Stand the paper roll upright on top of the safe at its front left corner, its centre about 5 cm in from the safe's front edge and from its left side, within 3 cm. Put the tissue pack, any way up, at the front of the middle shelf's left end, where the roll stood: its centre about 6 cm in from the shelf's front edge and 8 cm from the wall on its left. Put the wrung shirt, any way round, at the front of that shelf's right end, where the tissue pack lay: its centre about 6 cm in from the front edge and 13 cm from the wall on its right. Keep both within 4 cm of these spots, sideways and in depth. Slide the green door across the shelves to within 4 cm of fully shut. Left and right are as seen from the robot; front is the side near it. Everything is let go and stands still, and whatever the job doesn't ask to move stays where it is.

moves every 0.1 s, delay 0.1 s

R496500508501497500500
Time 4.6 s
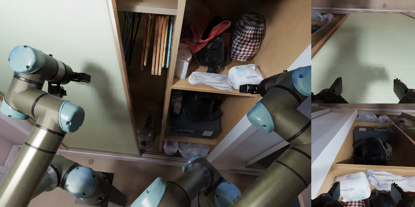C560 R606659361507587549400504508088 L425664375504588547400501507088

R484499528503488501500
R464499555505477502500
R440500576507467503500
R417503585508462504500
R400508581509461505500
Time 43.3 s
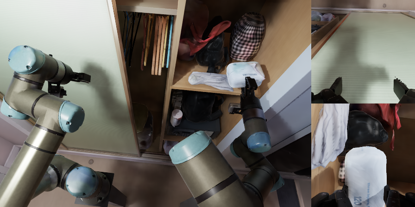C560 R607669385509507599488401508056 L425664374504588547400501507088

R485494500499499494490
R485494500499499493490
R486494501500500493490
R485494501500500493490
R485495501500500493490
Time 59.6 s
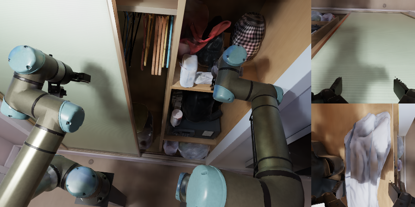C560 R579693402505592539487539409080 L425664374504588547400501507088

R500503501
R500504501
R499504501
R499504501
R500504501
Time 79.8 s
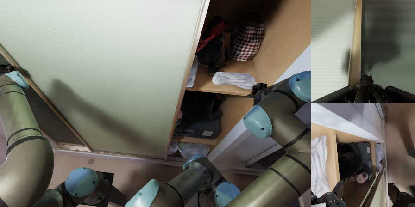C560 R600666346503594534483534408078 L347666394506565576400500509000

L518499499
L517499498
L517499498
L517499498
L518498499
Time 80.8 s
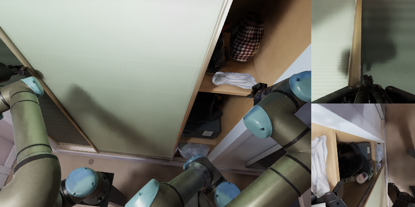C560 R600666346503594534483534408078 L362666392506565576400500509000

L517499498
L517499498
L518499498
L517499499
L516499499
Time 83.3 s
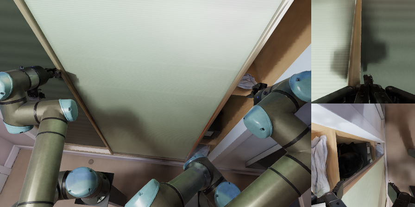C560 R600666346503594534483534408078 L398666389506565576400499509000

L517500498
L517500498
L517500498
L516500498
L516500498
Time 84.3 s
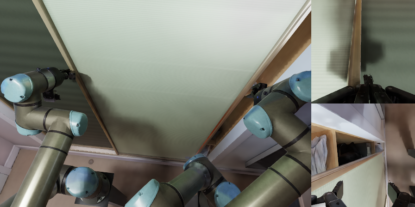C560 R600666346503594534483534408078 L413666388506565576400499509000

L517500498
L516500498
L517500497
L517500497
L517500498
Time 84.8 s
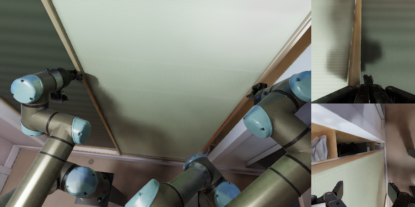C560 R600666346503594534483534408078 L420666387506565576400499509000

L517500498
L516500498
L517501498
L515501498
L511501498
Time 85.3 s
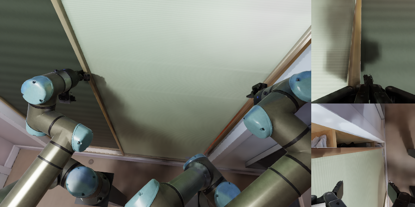C560 R600666346503594534483534408078 L427666387506564576400499509000

L509500498
L509500499
L512500499
L510500499
L509500498
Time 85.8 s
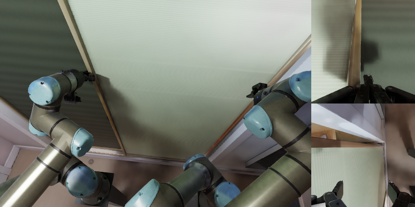C560 R600666346503594534483534408078 L432666386506565576400499509000

L508500498
L508500499
L505500499
L505500499
L505500499
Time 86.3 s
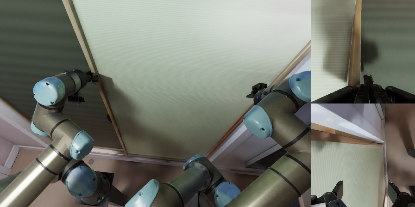C560 R600666346503594534483534408078 L435666386506565576400499509000

L506500499
L505500499
L504499499
L504499499
L504499499
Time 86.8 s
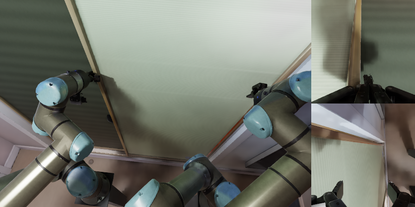C560 R600666346503594534483534408078 L437666386506565576400499509000

L503499499
L503499499
L503499499
L504499499
L504499499
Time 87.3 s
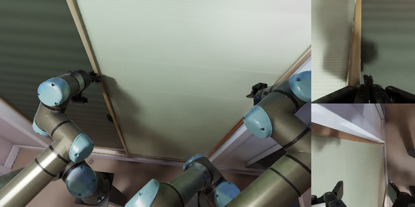C560 R600666346503594534483534408078 L438666386506565576400499509000

L503499499
L503499499
L503499499
L504499499
L504499499
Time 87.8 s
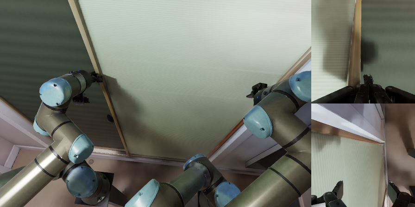C560 R600666346503594534483534408078 L440666385506565576400499509000

L503499500
hold
hold
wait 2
L497498497
L493497494
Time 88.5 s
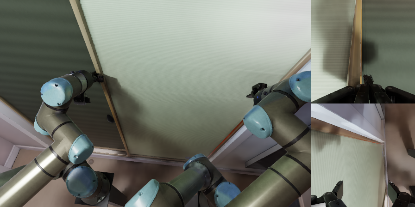C560 R600666346503594534483534408078 L440666385506565576400499509000

L491495490
L493494488
L495493487
L496492486
L497491487500500500514
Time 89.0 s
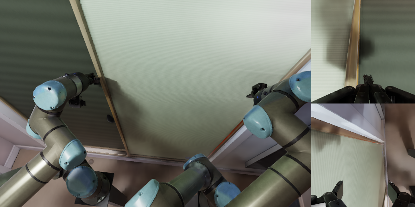C560 R600666346503594534483534408078 L438664381507565576400500509000

L497490488501500500511
L497489490501500500530
L497488490500500500518
L498487491500500500539
L498487491500500500527
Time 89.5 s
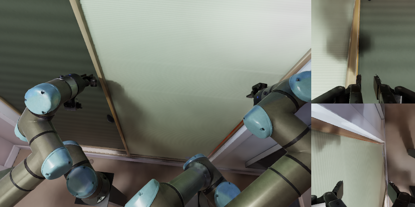C560 R600666346503594534483534408078 L437659375507564576400500509027

L498487491500500500540
L497487491500500500531
L498488492500500500537
L498489493501500499525
L498493495500500500516
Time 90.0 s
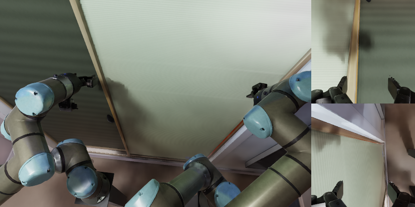C560 R600666346503594534483534408078 L436653371507564576400500509078

L498497498
hold
hold
hold
hold
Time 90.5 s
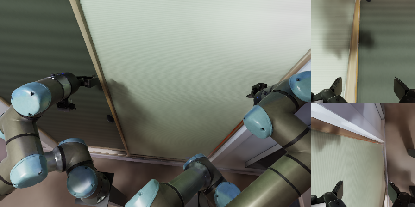C560 R600666346503594534483534408078 L436652371507564576400500510088

hold
hold
hold
hold
hold
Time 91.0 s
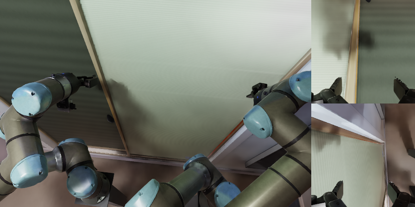C560 R600666346503594534483534408078 L436652371507564576400500509088

hold
hold
hold
hold
hold
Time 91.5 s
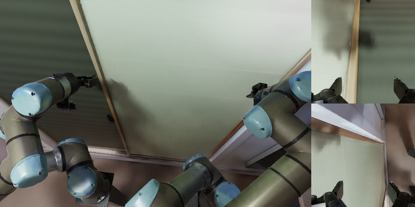C560 R600666346503594534483534408078 L435652371507564576400500509088

done
